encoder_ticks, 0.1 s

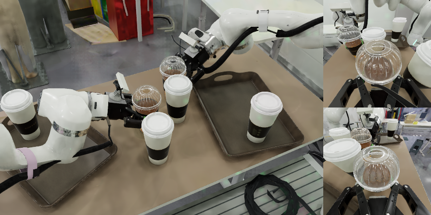R joints 140 -65 -111 -94 8 125 -97, 620 -90 86, -23 87 -43, 97 25 0, 75. L joints -124 -59 100 -128 -17 153 101, 511 53 83, -8 -90 -42, -100 9 0, 74. Camera -168 309 826, 65 -29 -71, -41 -91 0
3639,1313,788,974,2137,3469,950,75,633,1375,3189,592,1858,3789,3196,74

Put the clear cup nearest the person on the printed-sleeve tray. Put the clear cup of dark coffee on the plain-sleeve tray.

3633,1320,802,997,2140,3437,966,74,667,1397,3155,588,1855,3761,3173,73
